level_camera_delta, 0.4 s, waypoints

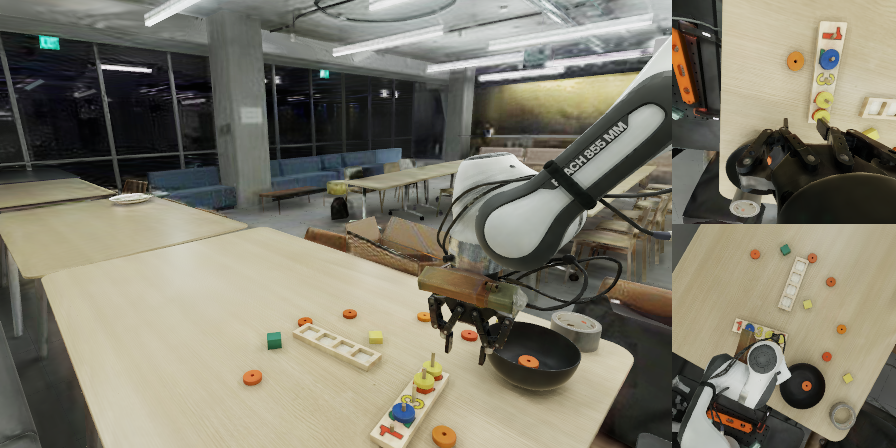R 221 393 578, -2 100 2, -82 -2 57, 52. Camera 485, 0 26 97, 100 2 0

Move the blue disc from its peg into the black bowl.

R384525443498501497501
